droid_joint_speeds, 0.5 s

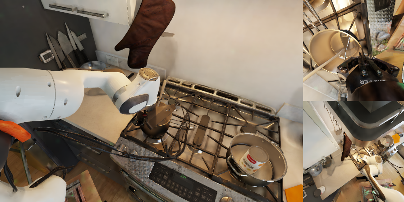R joints -30 -13 48 -133 25 127 -97, 465 195 131, 0 18 -98, -99 -15 -3, 7. Camera 214 -251 788, 40 59 -70, 82 -57 -1

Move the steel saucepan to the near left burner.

[-0.01, 0.00, 0.01, -0.01, 0.02, 0.01, -0.01, 1.00]
